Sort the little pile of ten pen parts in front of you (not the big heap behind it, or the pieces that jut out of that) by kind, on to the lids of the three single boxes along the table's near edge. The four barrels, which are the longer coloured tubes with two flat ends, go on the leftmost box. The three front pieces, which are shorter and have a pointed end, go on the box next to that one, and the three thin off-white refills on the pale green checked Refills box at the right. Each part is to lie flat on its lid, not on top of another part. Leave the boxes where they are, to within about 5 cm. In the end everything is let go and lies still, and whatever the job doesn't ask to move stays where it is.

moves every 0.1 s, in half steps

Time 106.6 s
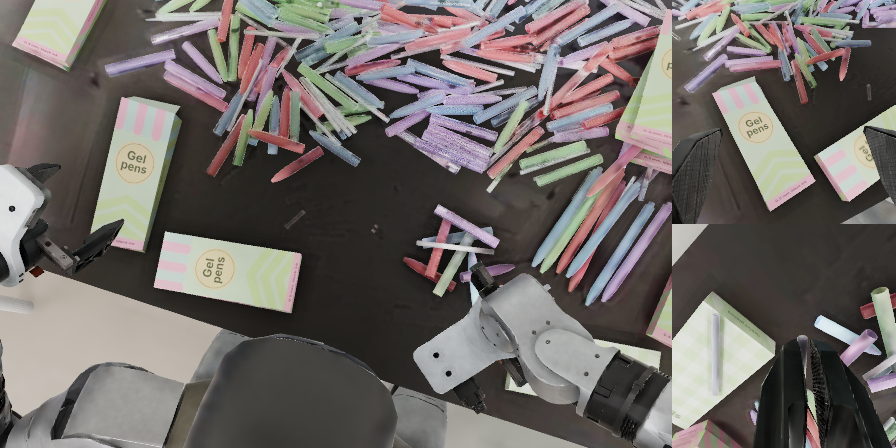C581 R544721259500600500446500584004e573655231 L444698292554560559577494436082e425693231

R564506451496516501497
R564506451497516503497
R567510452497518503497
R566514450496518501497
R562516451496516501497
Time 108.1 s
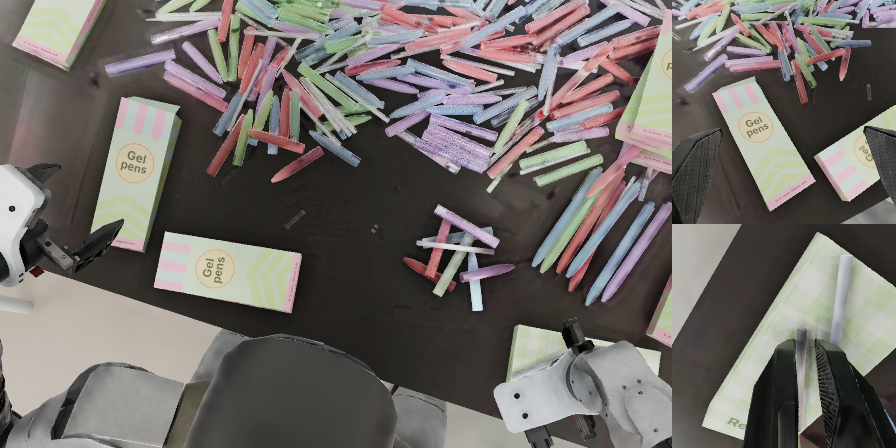C581 R563731247498600500464499593010e573652214 L444698292554560559577494436082e425693231

R503490489
R503476489
R501452491
R498436492
R496454493
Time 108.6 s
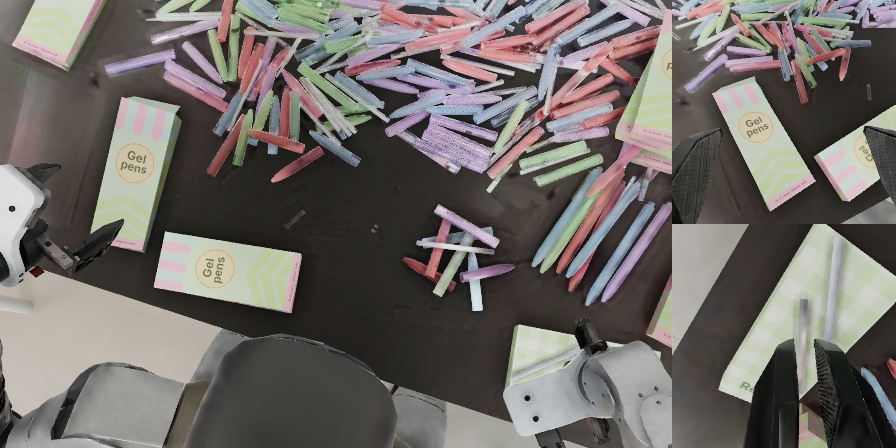C581 R565722247500600501464499593010e572649210 L444698292554560559577494436082e425693231

R493482492
R495502491
R498502492
R498502492
R500504492
R500504494
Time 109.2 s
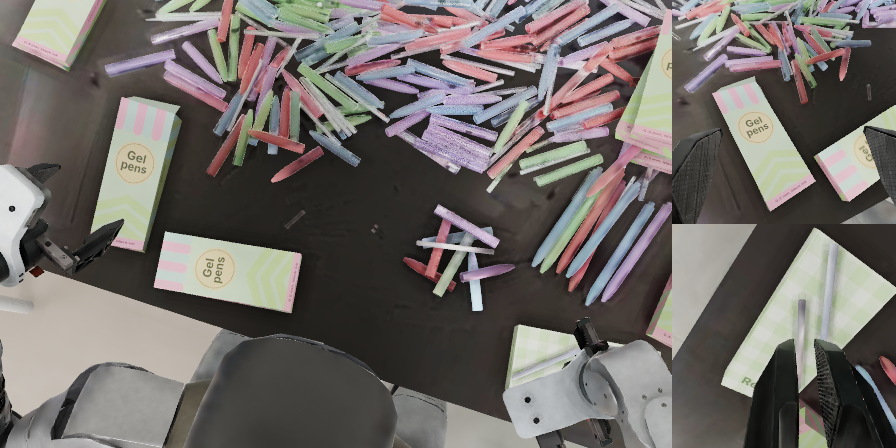C581 R564721246499600500463500593010e571649209 L444698292554560559577494436082e425693231

R500504494
R502504493
R500504494
R500504494
R500504494
R500504494
R500504494
R500504494
R500504494
R500502494
R500502494
R501502496
R501502496
R501502496
R501502496
R501502496
R501502496
R501502496
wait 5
L501502502e501502502
L504504505499500496500e504506505
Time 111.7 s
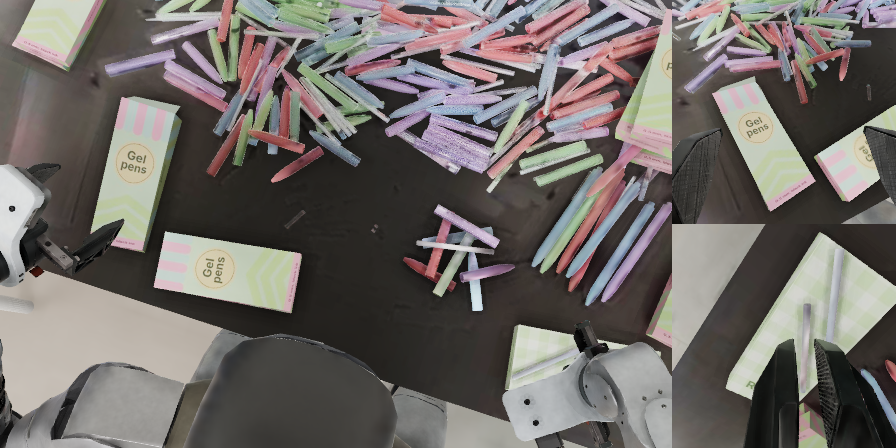C581 R563721245498600498464501593009e571649209 L444698293554559559577494436082e425693231

L510510512499502490500e507512510
L515518516497502484500e513520515
L524528522495504478500e519526521
L532534530493506477500e523530528
L545540532492510473500e528534537
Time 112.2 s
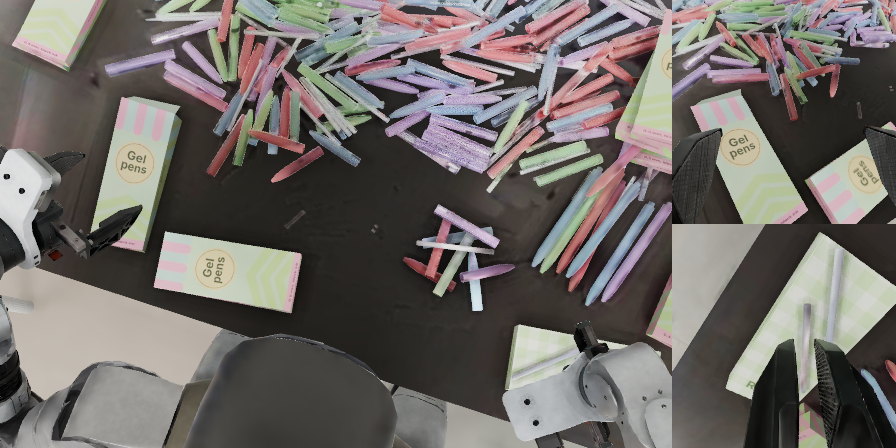C581 R563721245498600498464501593009e571649209 L449703297564552557573481435082e429698236

L561546534489516472500e534534542
L578550535487520473500e539534546
L595552536486528475500e544532555
L614552532485534478500e550530560
L633550524486540481500e557524562
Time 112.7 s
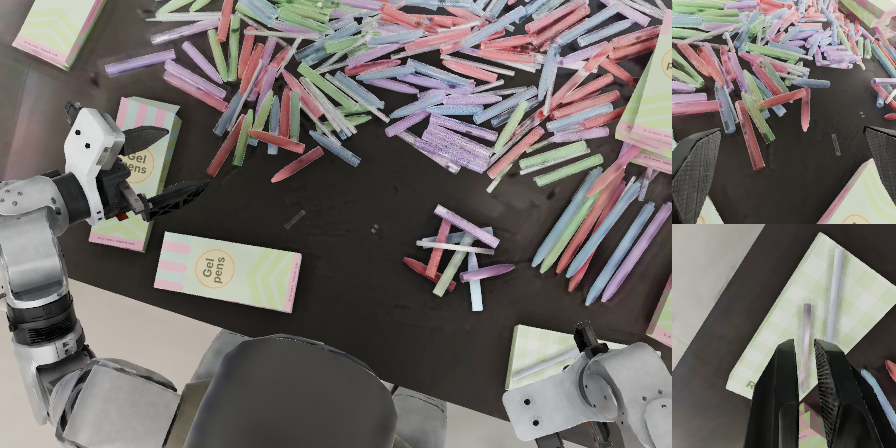C581 R563721245498600498464501593009e571649209 L467713306582541541556461427082e438705247

L648544513488548487500e562518565
L661536500490554495500e567512567
L668530488494560502500e569502569
L670526473500564508500e573496566
L665522458507568515500e576488562
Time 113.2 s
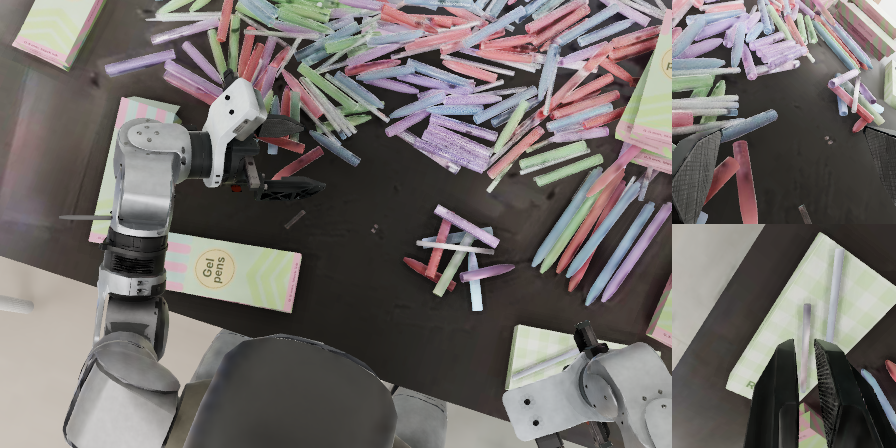C581 R563721245498600498464501593009e571649209 L501720306592540504523456413082e453707261

L655518446513570521500e576480558
L641514440521570527500e575472554
L621514438526568532500e574466548
L602516437532566536500e571462541
L581518444536562537500e568460536
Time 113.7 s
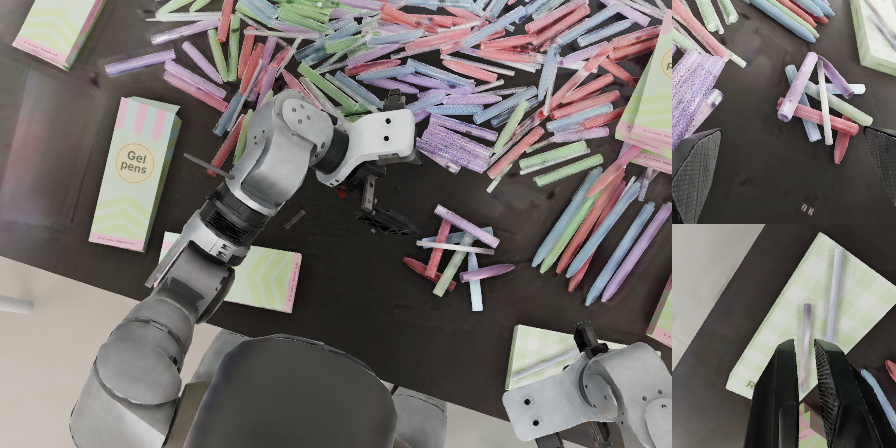C581 R563721245498600498464501593009e571649209 L528723294575559470486470406082e468701272

L565518453541558538500e563458529
L548516464544552535500e557458522
L537514476544546535500e551460518
L527510485543542531500e546462513
L522504495540534527500e541464510
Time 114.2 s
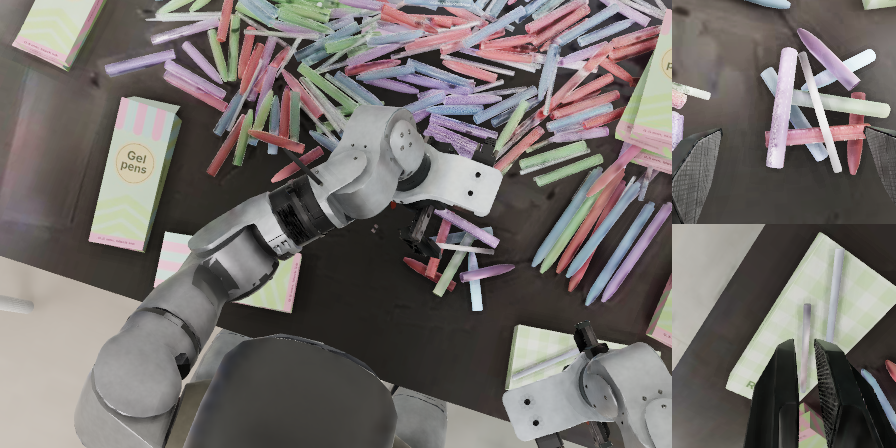C581 R563721245498600498464501593009e571649209 L536727289546584470460489409082e479694276

L515500502534528521500e531470507
L511496503528522515500e525476505
L509494503519516509500e516484504
L509490501513510502500e511488503
L511488501508506500500
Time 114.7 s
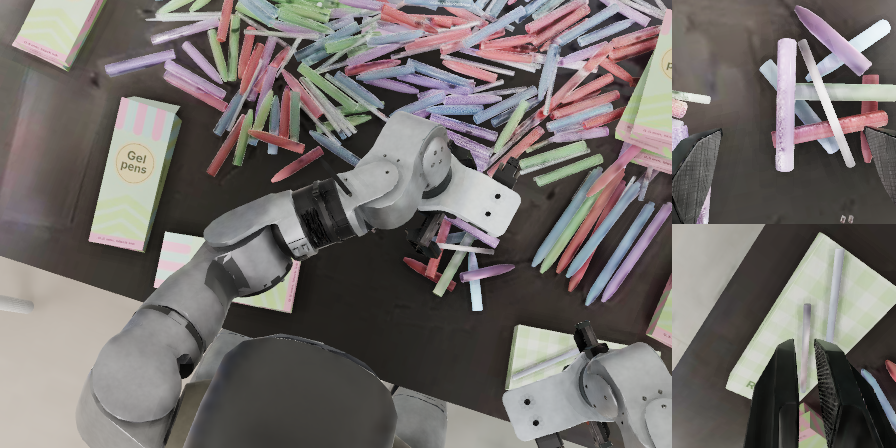C581 R563721245498600498464501593009e571649209 L537729289534591476451495413082e483690277

L511486501506504498500
L511484501506504498500
L511484501506504498500
L511484503506504498500
L511484503505504496500
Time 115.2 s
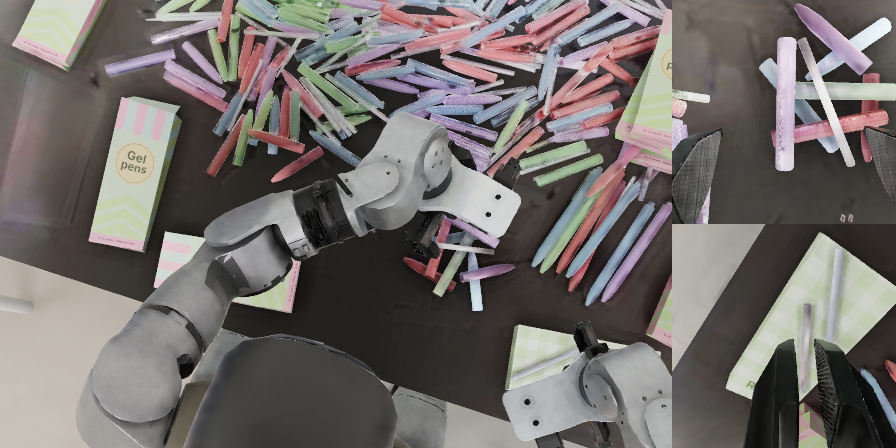C581 R563721245498600498464501593009e571649209 L537729289533591477452495413082e483690277

L511484501505504496500
L513484500505506496500
L513484500505504496500
L511486501506504498500
L511484501505504496500
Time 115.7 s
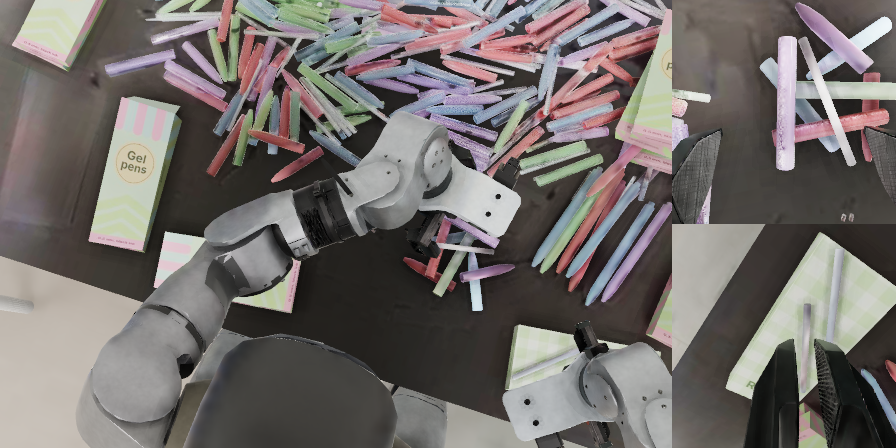C581 R563721245498600498464501593009e571649209 L537729289533591477451495413082e483690277

L511484501505504496500
L513484500505504496500
L511484501505504496500
L511486501505504496500
L513484500505504496500
L511486501505504496500
L511486501506504498500
L510486499506504498500
L510486499506504498500
L511486501505504496500
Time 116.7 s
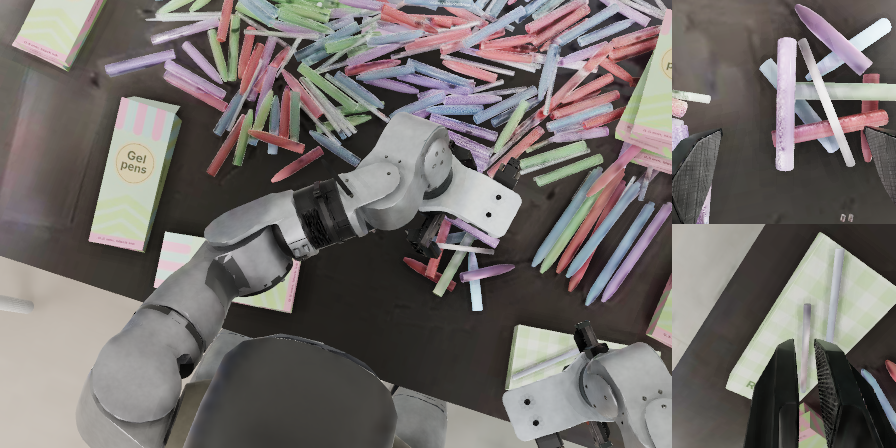C581 R563721245498600498464501593009e571649209 L537729289533591477451496413082e483690277

L511486501505504496500
L511486501505504496500
L511484501505504496500
L511484501505504496500
L513488500503506497485
L515490500503506497485
L515492500503504497476
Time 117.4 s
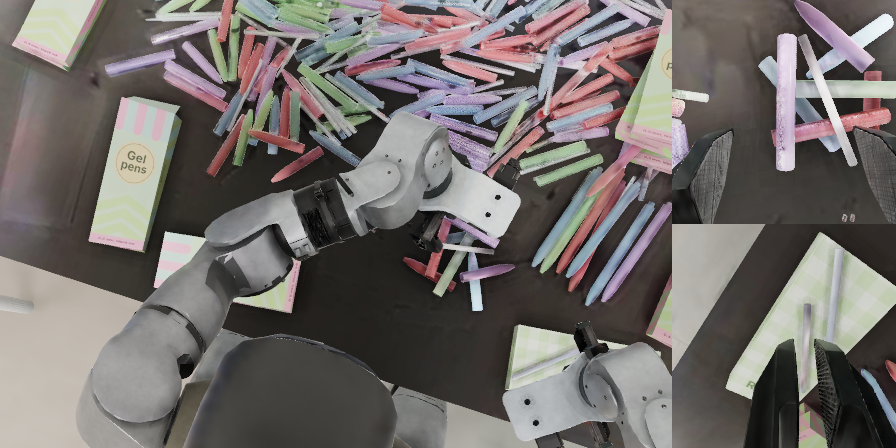C581 R563721245498600498464501593009e571649209 L537730289533592476451495413065e483690277

L516490499505504496483
L516490499505506496475e504482511
L516492499505506496483e504480511
L515492495503506497476
L515496495503504497484
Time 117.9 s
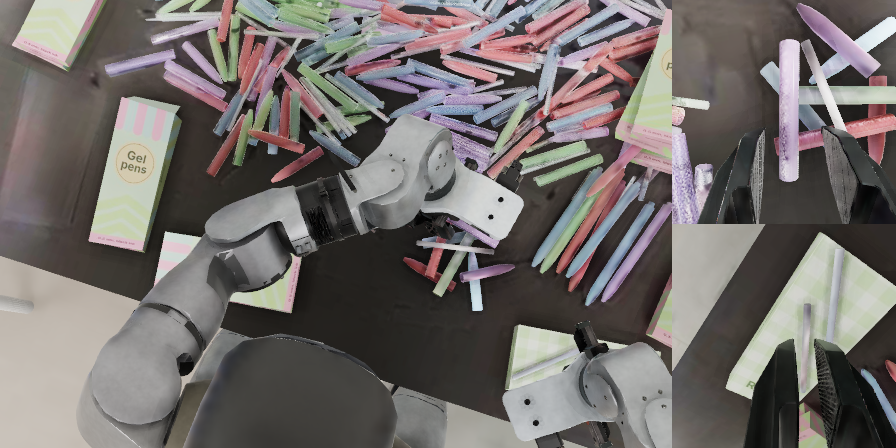C581 R563721245498600498464501593009e571649209 L538731289533591477450496413028e483689278

L515498500506504498491
L515502500506506498500
L512504498503506497500
L510506499503504497500
L512500498503504497477
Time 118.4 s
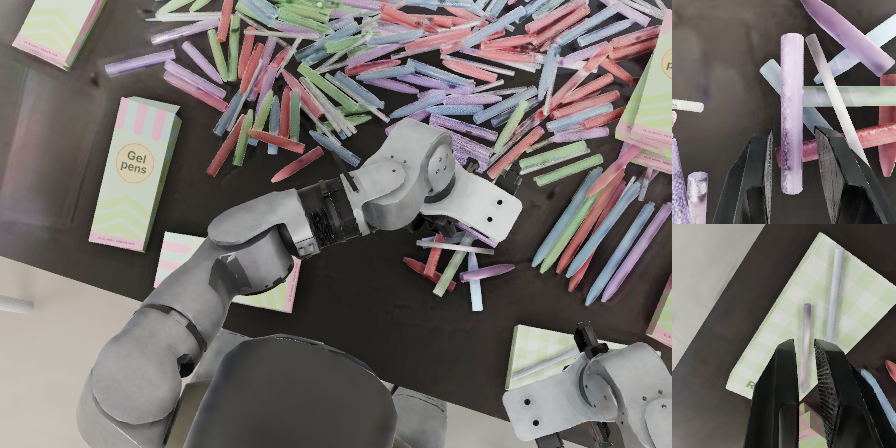C581 R563721245498600498464501593009e571649209 L538734289533592477450496413017e483689277

L513494500505504496477e502486508
L512490498503504497490e501484510
L511488496503506497492
L511486496503504497492
L512486498505504496492
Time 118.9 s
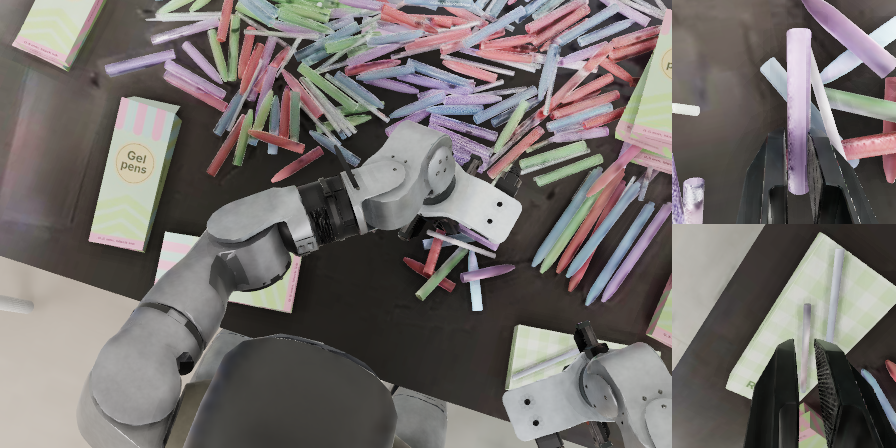C581 R563721245498600498464501593009e571649209 L538735289533591476450496414009e483688278

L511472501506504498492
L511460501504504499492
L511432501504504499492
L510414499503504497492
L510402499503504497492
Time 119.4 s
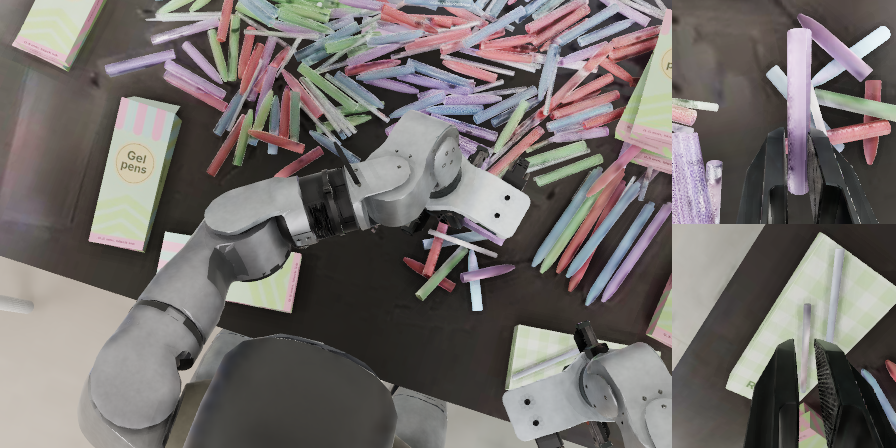C581 R563721245498600498464501593009e571649209 L538726289532592477450496414009e483685281

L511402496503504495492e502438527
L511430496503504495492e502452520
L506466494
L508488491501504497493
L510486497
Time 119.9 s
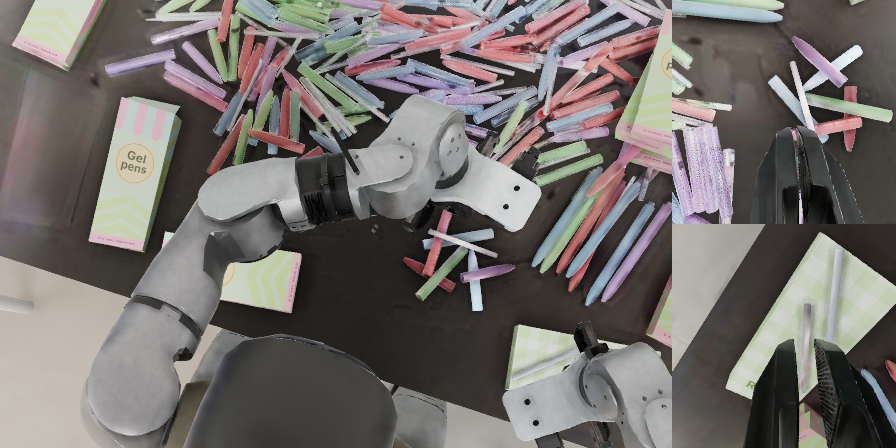C581 R563721245498600498464501593009e571649209 L539717289533591476449496414000e483679284

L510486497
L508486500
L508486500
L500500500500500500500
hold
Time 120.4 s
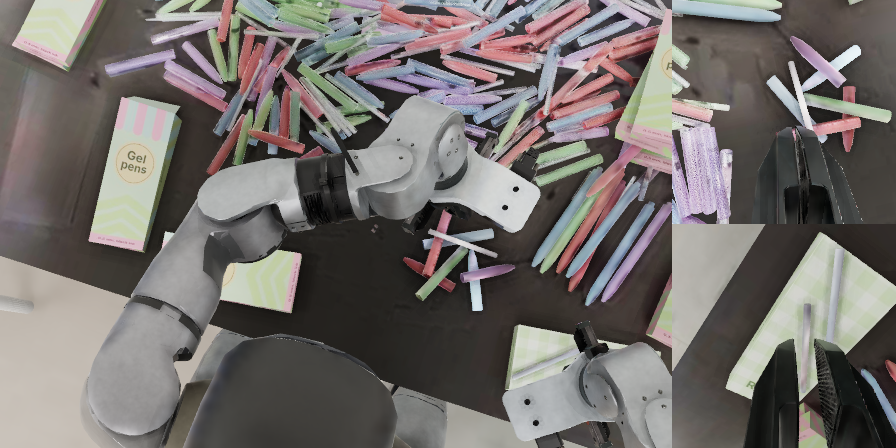C581 R563721245498600498464501593009e571649209 L538717289533591476449496414000e483679284

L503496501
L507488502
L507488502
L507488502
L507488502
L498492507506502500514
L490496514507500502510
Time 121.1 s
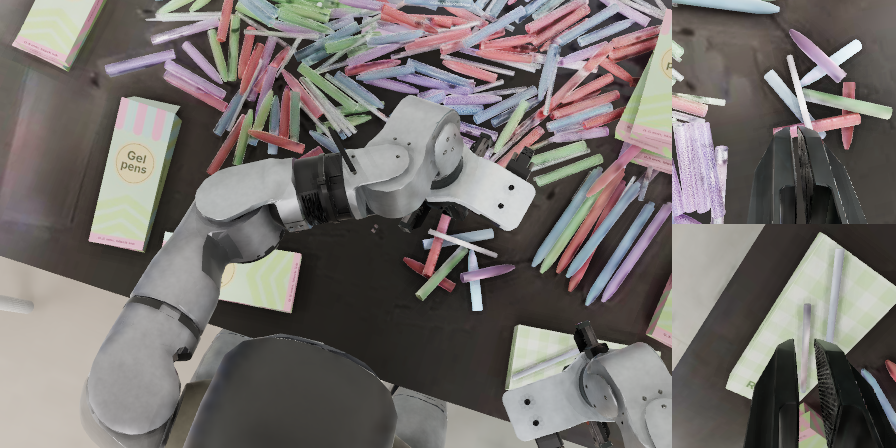C581 R563721245498600498464501593009e571649209 L537719289532592476451494413006e481680284

L482500516509500503507
L482500516509500503500
L481500519511500503500e483482514
L486496517509500503500e487478512
L487498512508500504511
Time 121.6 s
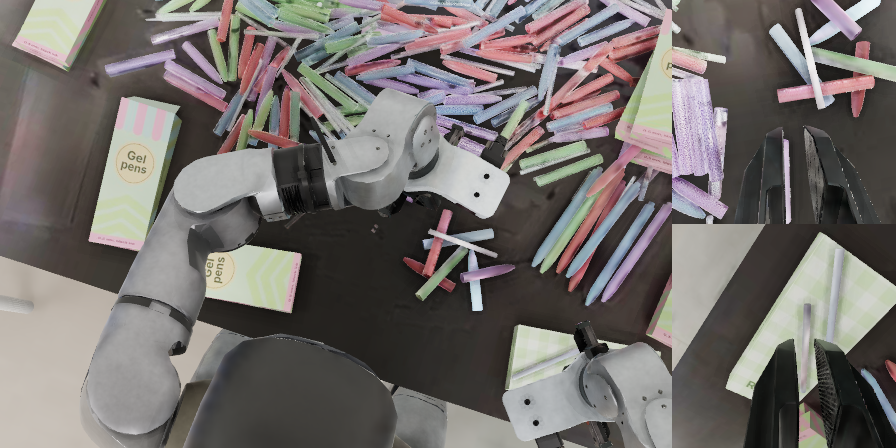C581 R563721245498600498464501593009e571649209 L531721293529594480453496412010e477679286

L488498510508502504511
L484496517509500503507
L484498517509500503500
L486498517509500501500
L488496516509500501500e490480509
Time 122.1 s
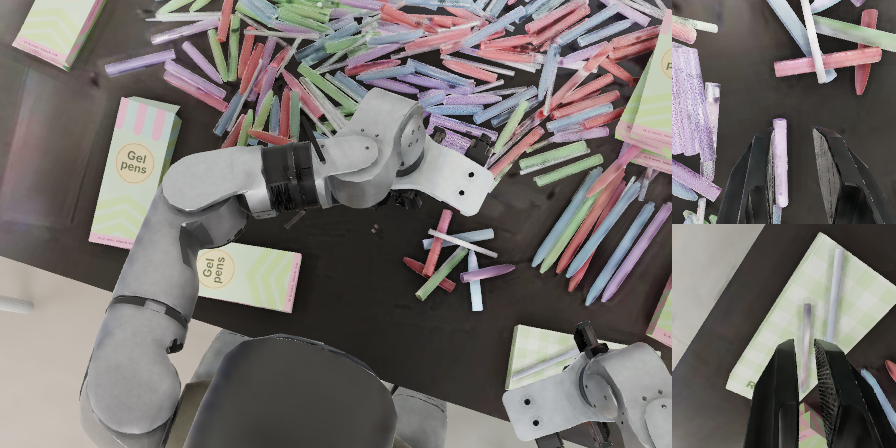C581 R563721245498600498464501593009e571649209 L526724296525596484455497411021e474679287

L491494518509500501500e492478509
L493494511
L497494509506502500500
L499490511506502500500
L500492508506502500507
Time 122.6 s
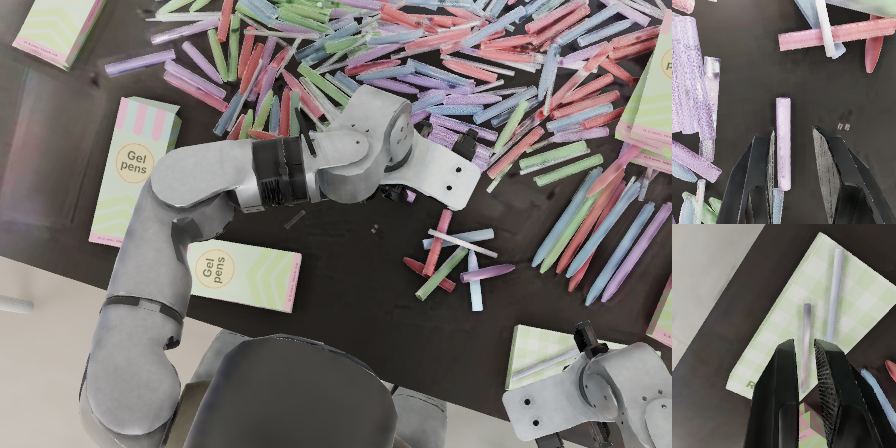C581 R563721245498600498464501593009e571649209 L523725298522596486455497411022e472677288

L499492511506500500507
L498492513506500500500
L500490513506500500500
L500490513506500500500
L502490512506500500500
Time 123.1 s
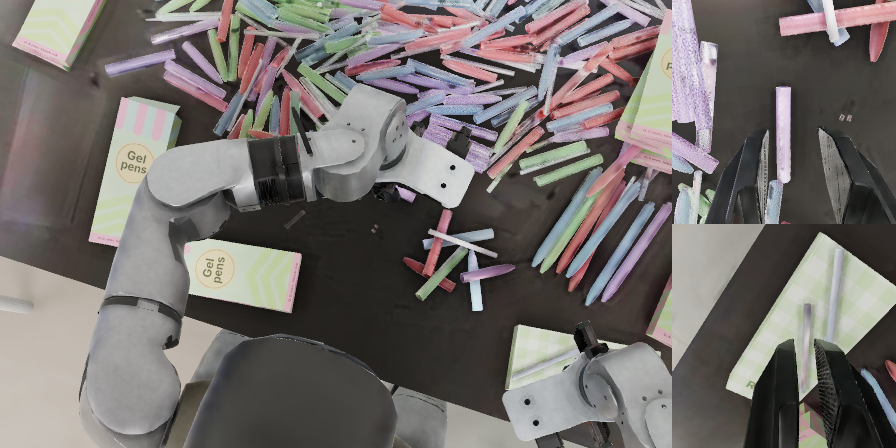C581 R563721245498600498464501593009e571649209 L521726298521597486456497410027e471677288

L500490513506500500500
L502490512506502500500e499482504
L500490513506500500500e497482505
L503490510
L503490510506502498500
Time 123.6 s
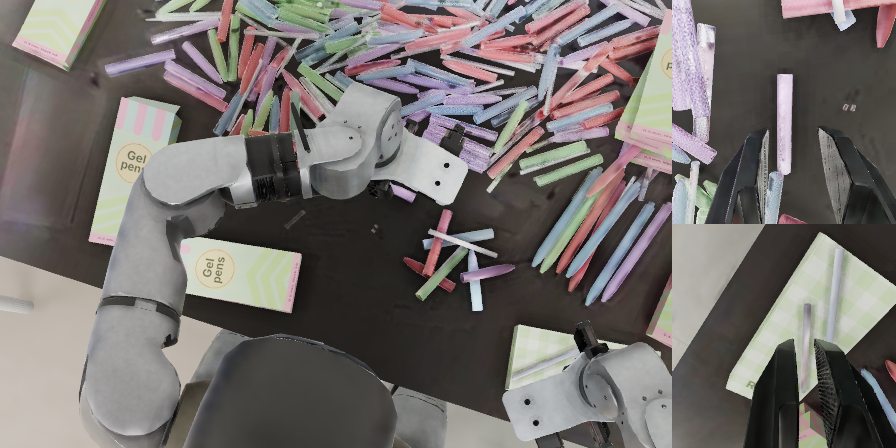C581 R563721245498600498464501593009e571649209 L519727300519597488457497410027e470676288

L504488511508502498500
L502488512508500498500
L503490510
L503490510
L505488509
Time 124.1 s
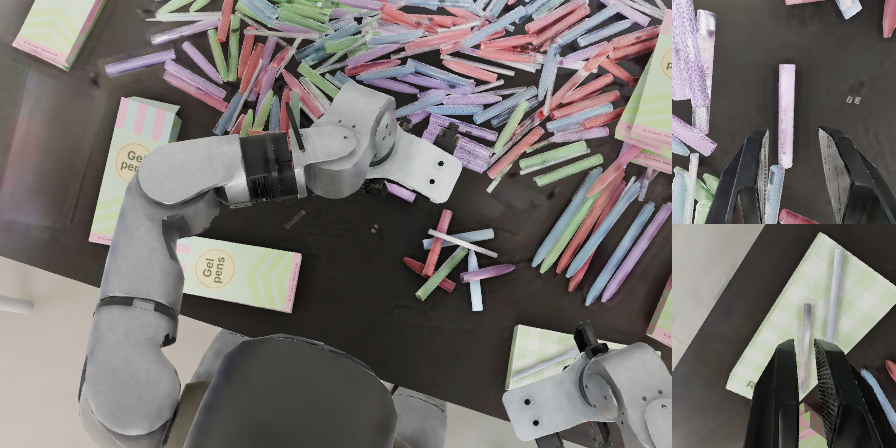C581 R563721245498600498464501593009e571649209 L518728301518598489457498410027e469677288

L509486508
L510486505
L510486505
L510486505
L510486505
L509486508
L508488506
L508488506
L508488506
L508488506
L508488506
L508488506
L508488506
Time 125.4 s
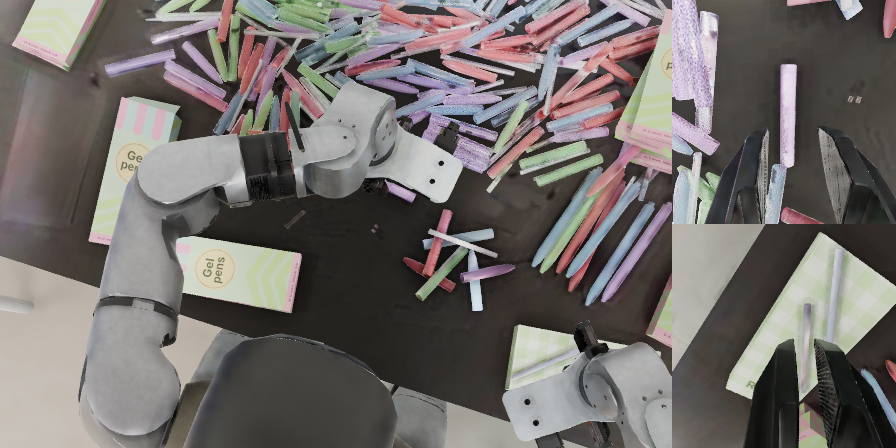C581 R563721245498600498464501593009e571649209 L518727301519598490457499410027e469676288

L506490506
L506492505
L503496503
L503496501
L503496501
L503496501
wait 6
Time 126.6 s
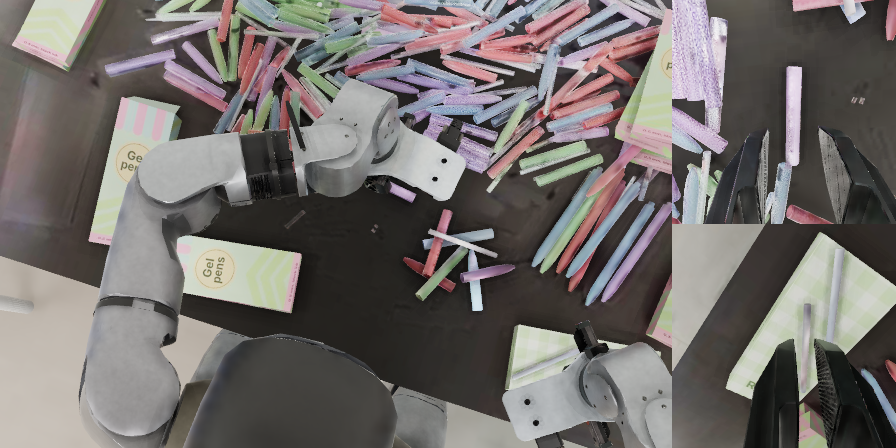C581 R563721245498600498464501593009e571649209 L519726301520598491457500410027e470676289

hold
L496512501499502503495
L494524502497504503495
L492534502497506505500
L489530499497504505500
L491528499
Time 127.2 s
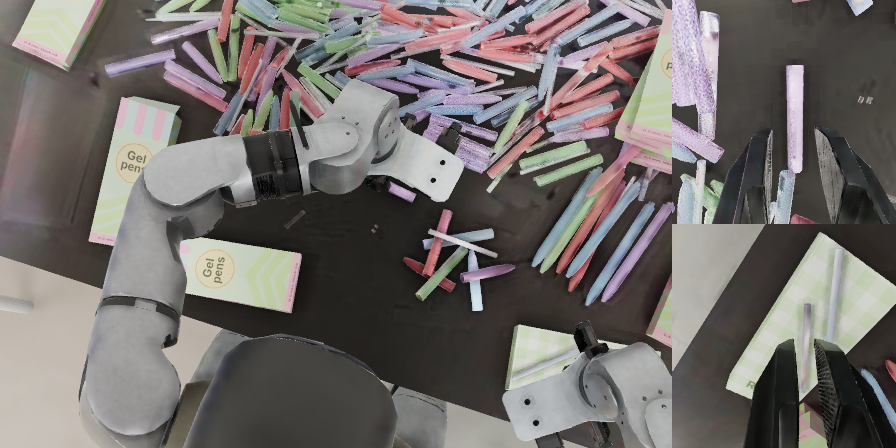C581 R563721245498600498464501593009e571649209 L518730302518598489454499411023e470677288

L494528500
L494532500
L496532499
L496532499
L496532499
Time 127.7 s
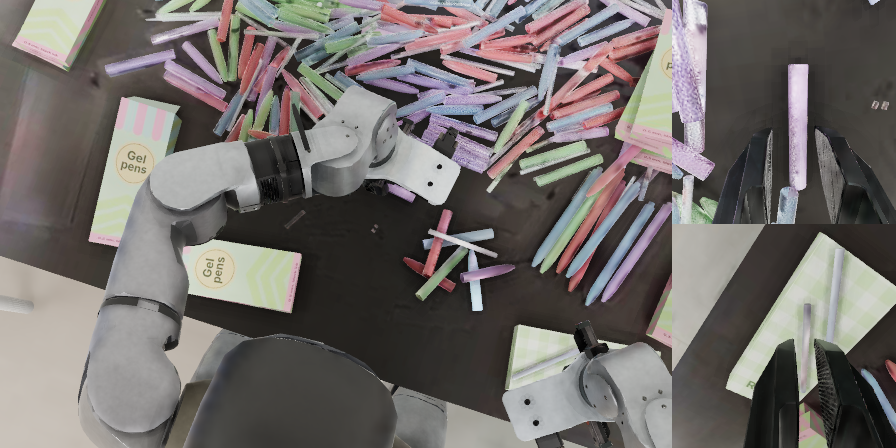C581 R563721245498600498464501593009e571649209 L518735302518598489454499411023e471680287

L495524497499500503477
L495516497499500503477
L495510497501500502489
L495510497501500502490
L495510497501500502490
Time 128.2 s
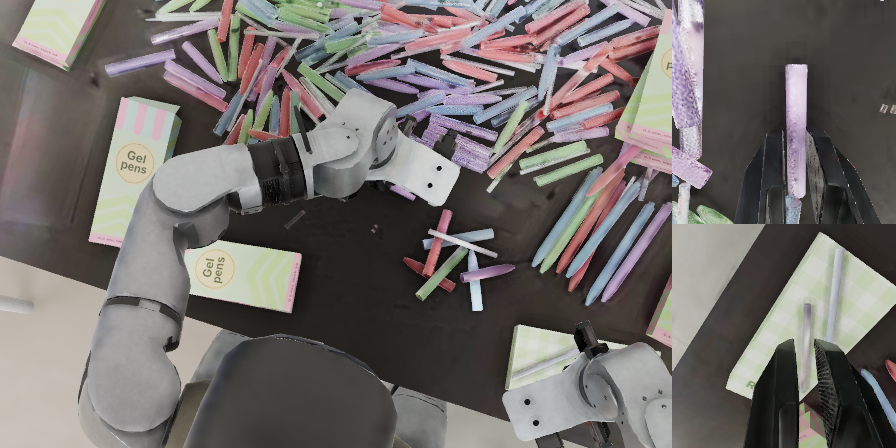C581 R563721245498600498464501593009e571649209 L518736302518598490454499411010e471681287

L494510495499500503490
L492496496
L492482496
L495446497
L497414497
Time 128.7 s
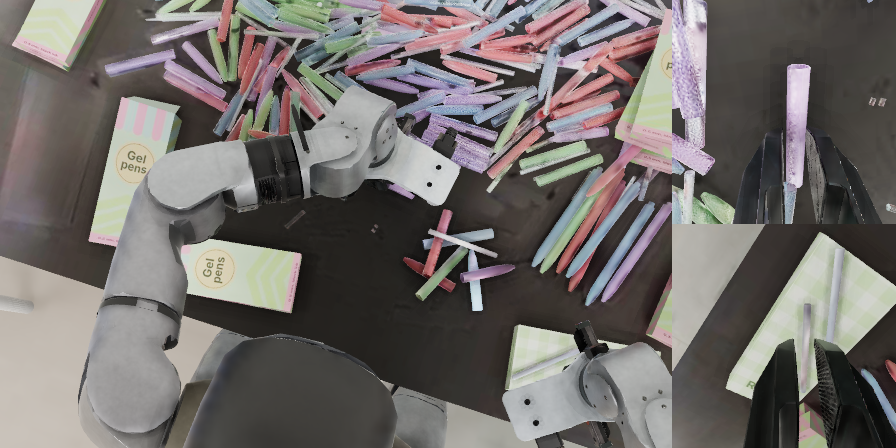C581 R563721245498600498464501593009e571649209 L517732302517598490454498411011e470678288

L499390498
L502386499
L498434494
L497478490
L498500494
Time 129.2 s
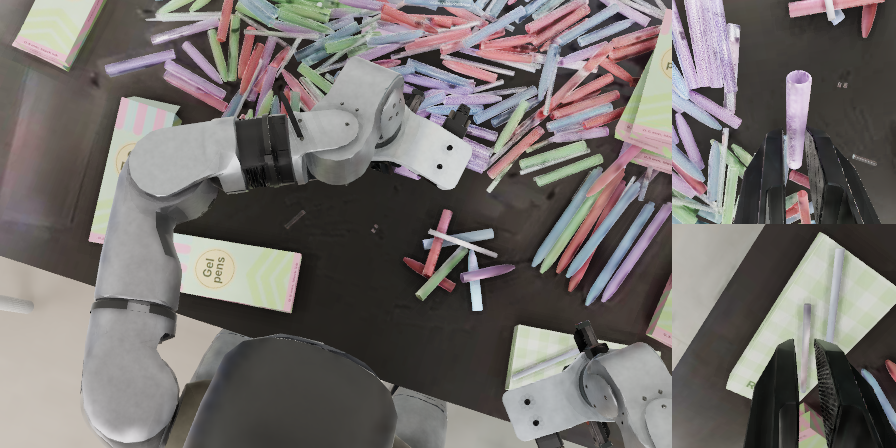C581 R563721245498600498464501593009e571649209 L518715302517598491454500411010e470669290

hold
hold
hold
L494504502496496499490e494504500
L480510510492488496490e480508502
L459520523489474491490e456516501
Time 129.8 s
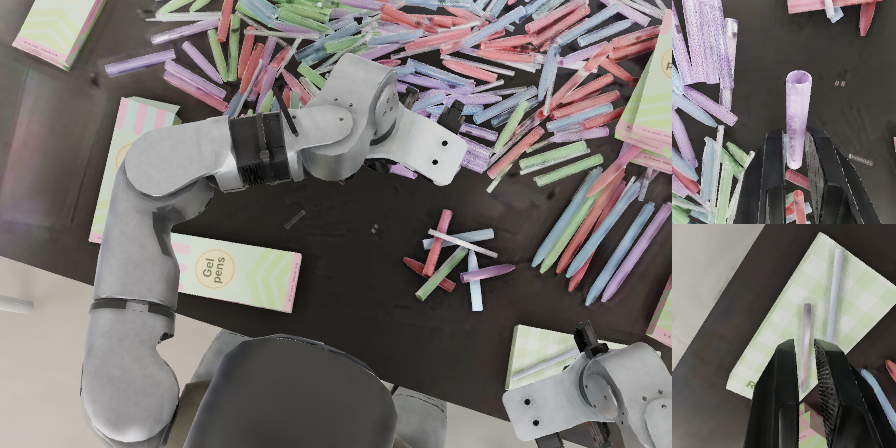C581 R563721245498600498464501593009e571649209 L516716303519598489459497409010e467669290

L435530535486458488490e435524499
L416536539484448488490e420526493
L396538543486440488490e409524484
L375538543489434491490e400518474
L357534540494430495490e398510462
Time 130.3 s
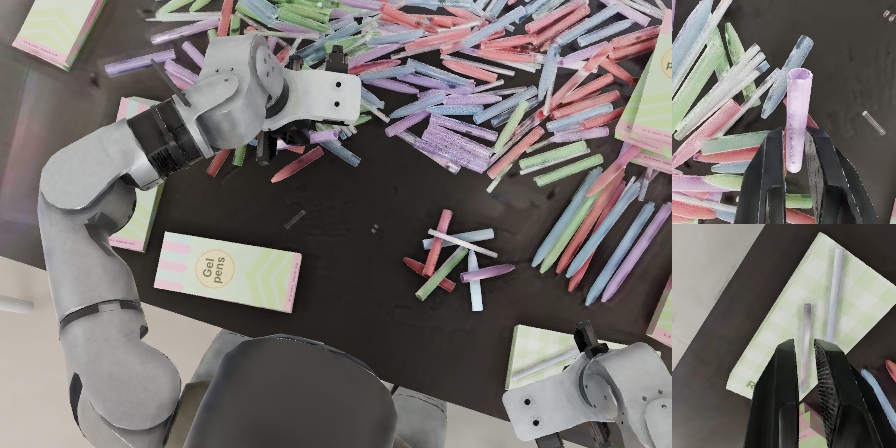C581 R563721245498600498464501593009e571649209 L492725313530595491501490401010e448674286

L344532529496430501490e402502455
L343518521502434506491e411490450
L331516515503436516490e421482447
L359500504506450513491e437474450
L381492501509460514490e452472458
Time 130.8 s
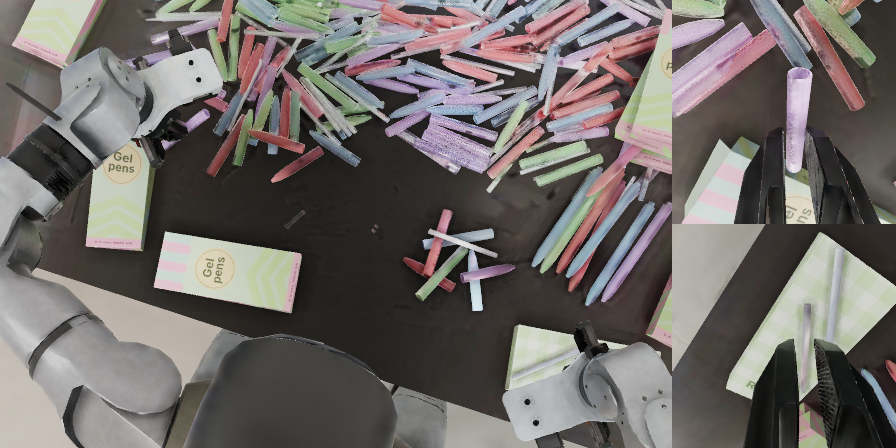C581 R564721245498600498464501593009e571649209 L460728316524597504543493410010e431672277

L403490498507468515491e465476467
L440492495503480510491e479484479
L470496497501490504491e490492488
L484500496
L488504495
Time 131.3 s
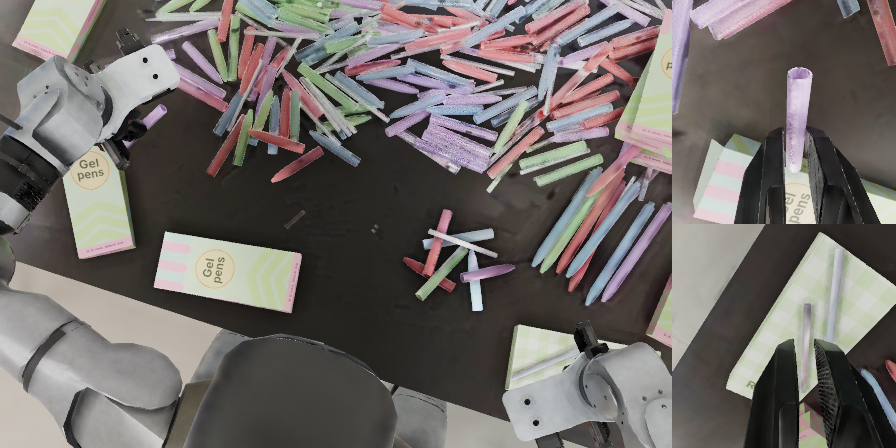C581 R564721245498600498464501593009e571649209 L449727316518598510555499417010e427669273

L488504495
L488504495
L488504495
L488504495
L491504497
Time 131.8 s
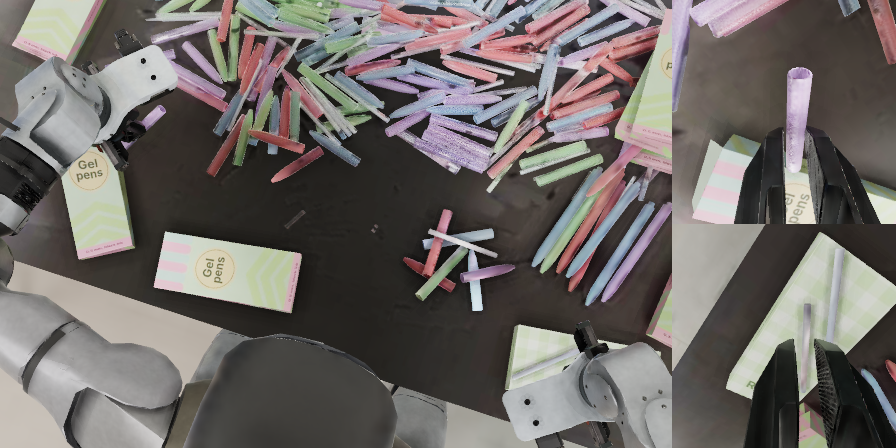C581 R564721245498600498464501593009e571649209 L449727316519598510555498417010e427668273

L492502496
L495502497
L495502497
L495502497
L495502497
L497502497
L495502497
L495502497
L495502497
L497502497
L495502497
L497502499
L497502499
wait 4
L502486499495500510491
L504470499489500518491
L491474499487492519490
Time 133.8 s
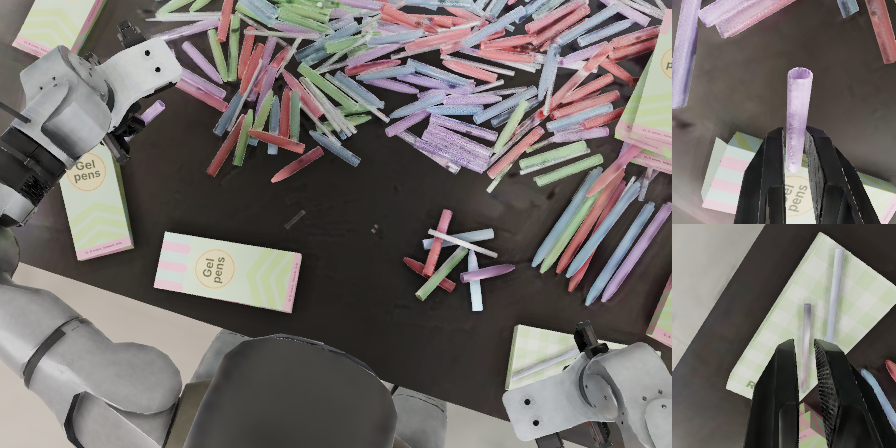C581 R564721245498600498464501593009e571649209 L449723317513599508556499417010e428667274

L472490492488482516490
L464500490491476511490
L474496498495482506490
L477496499497484505490
L475498499495484506490
